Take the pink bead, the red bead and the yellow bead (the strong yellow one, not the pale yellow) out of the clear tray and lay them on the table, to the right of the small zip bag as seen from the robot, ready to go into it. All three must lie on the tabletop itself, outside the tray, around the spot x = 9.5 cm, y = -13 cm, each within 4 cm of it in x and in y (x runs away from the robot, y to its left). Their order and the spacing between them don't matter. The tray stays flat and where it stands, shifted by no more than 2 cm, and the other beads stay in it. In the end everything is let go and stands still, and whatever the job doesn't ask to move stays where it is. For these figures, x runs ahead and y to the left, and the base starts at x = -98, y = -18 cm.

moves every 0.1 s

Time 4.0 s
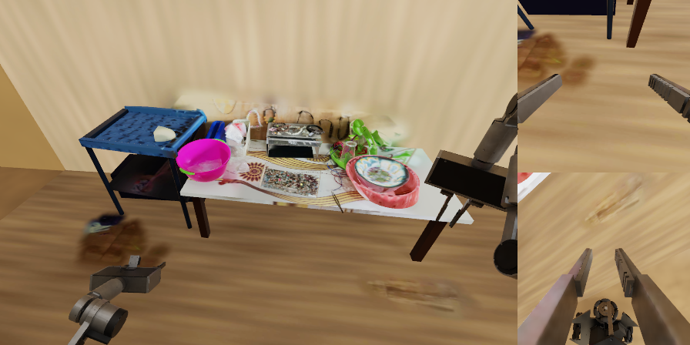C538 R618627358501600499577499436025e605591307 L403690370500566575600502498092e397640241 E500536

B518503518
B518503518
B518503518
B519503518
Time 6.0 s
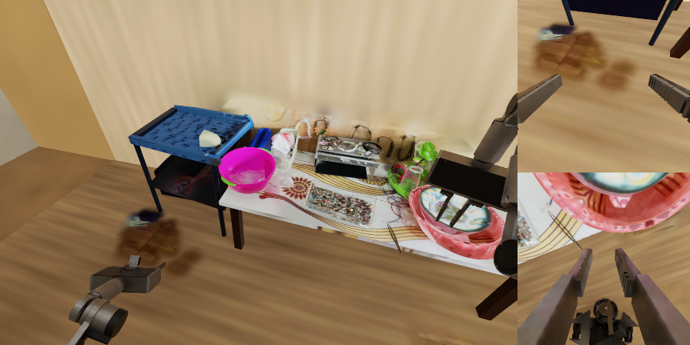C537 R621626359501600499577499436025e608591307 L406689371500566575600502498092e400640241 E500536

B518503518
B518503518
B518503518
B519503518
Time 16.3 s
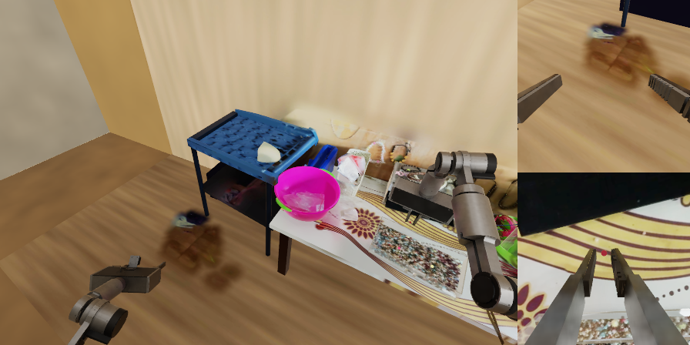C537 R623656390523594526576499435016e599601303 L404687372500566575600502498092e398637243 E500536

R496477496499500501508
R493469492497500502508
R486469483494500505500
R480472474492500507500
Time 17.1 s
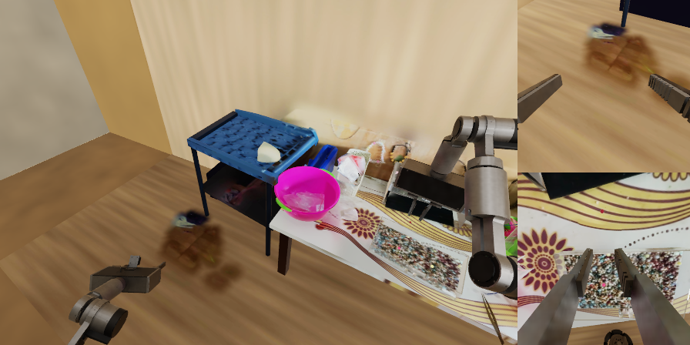C537 R614637378512598513576499435024e597594307 L404687372500566575600502498092e398637243 E500536

hold
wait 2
R488515485496499503500e497510494
R467541457488499509500e490528484
R464544450487500511500e489530481
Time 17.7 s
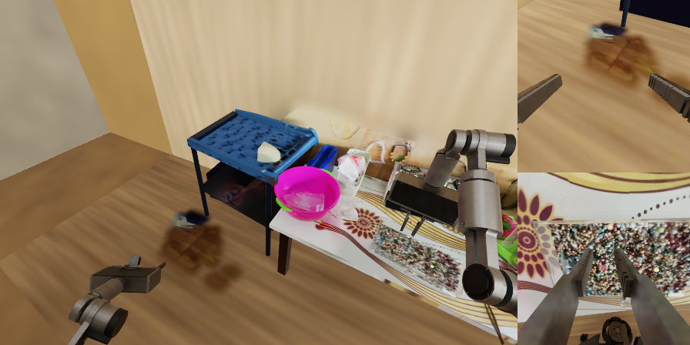C537 R605647367504600503576499436024e595599304 L404687372500566575600502498092e398637243 E500536

R482521475494500505500e495515490
R496505495
hold
hold
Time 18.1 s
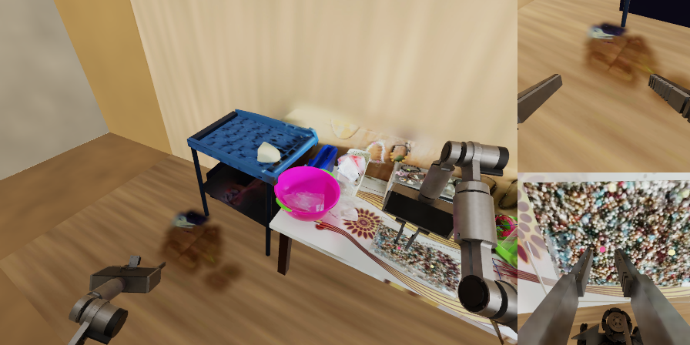C537 R601651363501600499577499436024e594603302 L404687372500566575600502498092e398637243 E500536

hold
R499506500
R498513500
R499512499
R499509499
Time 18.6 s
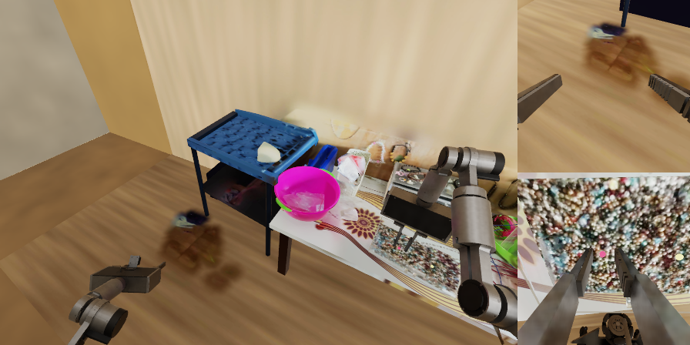C537 R602654363501600500576499436024e593605301 L404687372500566575600502498092e398637243 E500536

R500505500500501500476
R500501500500501500476
R500500500500500500486
R500500500500500500495
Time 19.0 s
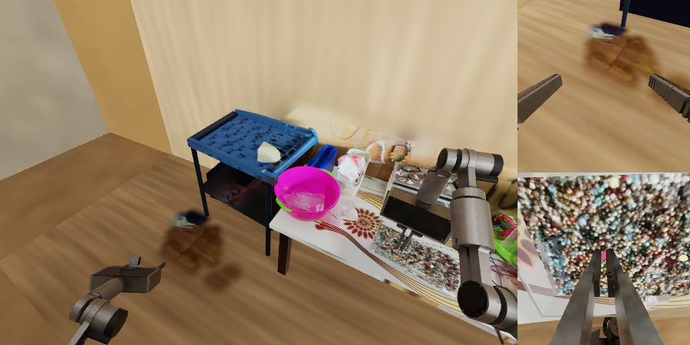C537 R602655363501600500576499435006e593605301 L404687372500566575600502498092e398637243 E500536

R500500500500500500495
R500500500500500500495
R500494501
R501488501
R508481513503500498495
R516475525505500496495
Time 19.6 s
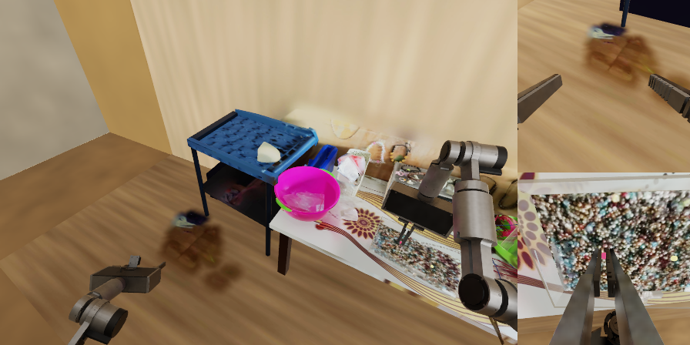C537 R603649367502600502576500435006e594601303 L404687372500566575600502498092e398637243 E500536

R520472532506500495495
R521472534507500494495
R518476529506500495495
R514481523505500496495
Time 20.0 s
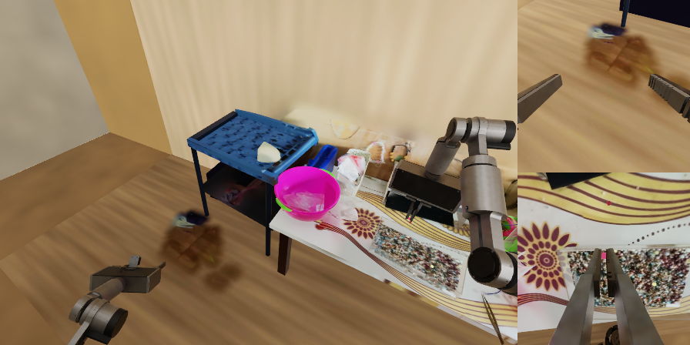C537 R611639379510599511576500435006e597592308 L404687372500566575600502498092e398637243 E500536

R508489512503500498495
R502497503
hold
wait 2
R503512505502500498495e499508497
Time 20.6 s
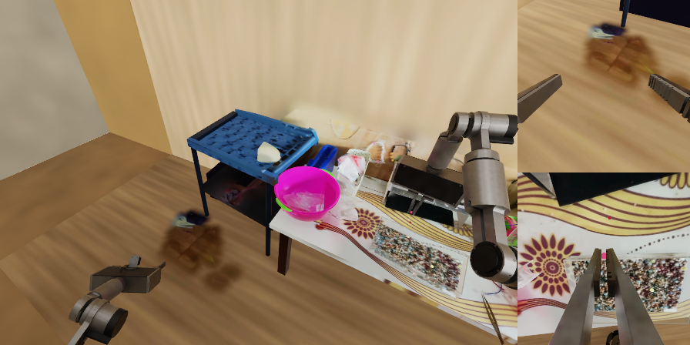C537 R613638382512598514576500435006e597591308 L404687372500566575600502498092e398637243 E500536

R510537516507500493495e497526487
R513553520511500490495e496538479
R509543514509499493495e496532480
R503519504504499497495e498514491
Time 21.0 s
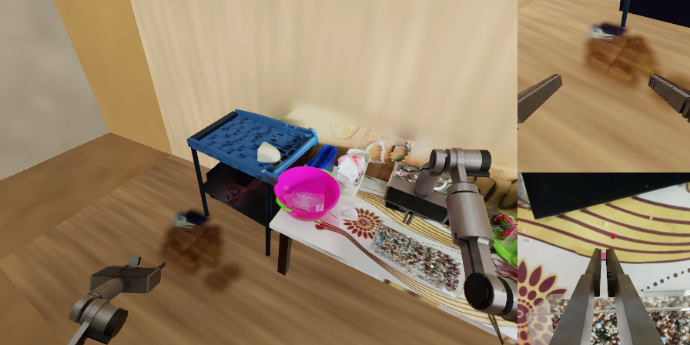C537 R618655388523594525576499435006e596602302 L404687372500566575600502498092e398637243 E500536

R500503500
hold
hold
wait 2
R500504501
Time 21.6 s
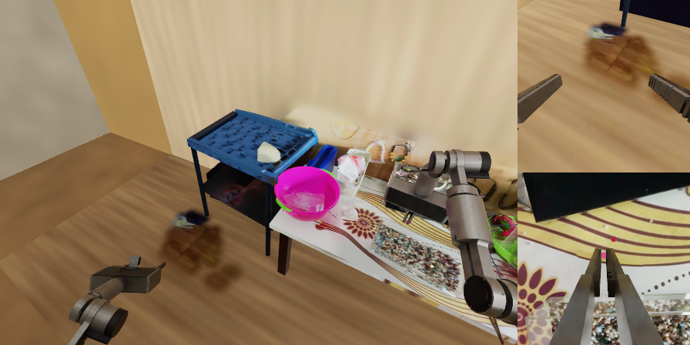C537 R618655388523594526576499435006e596603302 L404687372500566575600502498092e398637243 E500536

R500509502500501501495
R500506501499500501514
R500501500500500500511
R499500500500500500506
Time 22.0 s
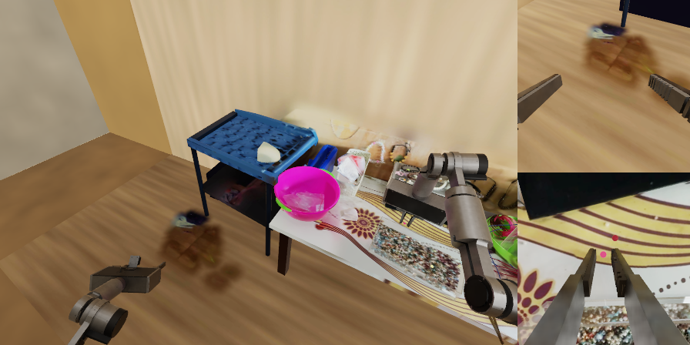C537 R618657388523594525576499435017e596603302 L404687372500566575600502498092e398637243 E500536

hold
hold
hold
R500493501
R500486501
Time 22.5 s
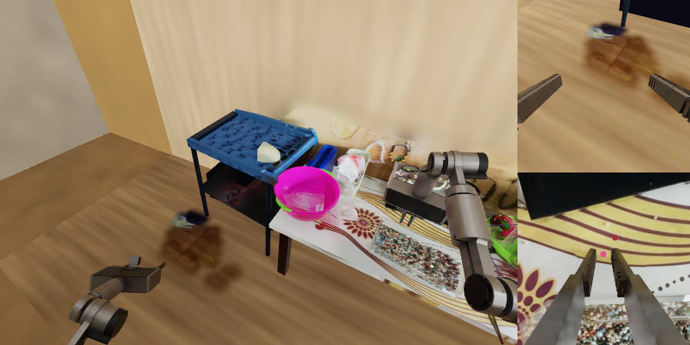C537 R618656388523594525576499435016e596602303 L404687372500566575600502498092e398637243 E500536

R500477495499500501508
R500470490498500502508
R501469480495500504500
R501471471492500507500
